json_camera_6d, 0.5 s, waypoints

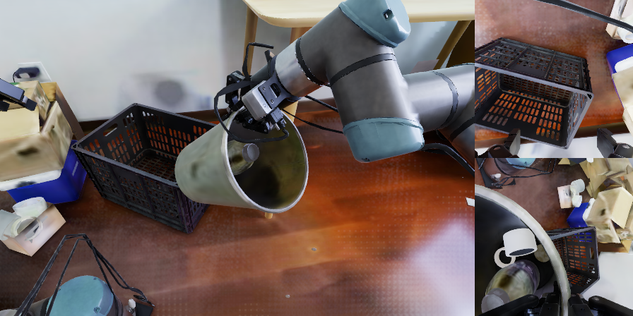R -16 -84 521, -58 25 78, -58 -80 -18, 5. L -532 -124 620, 25 31 92, -96 -3 28, 88. Camera 850, 0 -74 -67
{"right": {"position": [-0.016, -0.084, 0.521], "rotation": [-0.577, 0.551, -0.603, -0.577, -0.797, -0.177], "gripper": 0.005}, "left": {"position": [-0.532, -0.124, 0.620], "rotation": [-0.110, 0.952, -0.287, -0.961, -0.027, 0.276], "gripper": 0.088}}

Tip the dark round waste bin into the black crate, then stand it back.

{"right": {"position": [-0.023, -0.089, 0.518], "rotation": [-0.581, 0.546, -0.603, -0.560, -0.806, -0.190], "gripper": 0.000}, "left": {"position": [-0.531, -0.124, 0.620], "rotation": [-0.113, 0.950, -0.290, -0.962, -0.032, 0.271], "gripper": 0.088}}
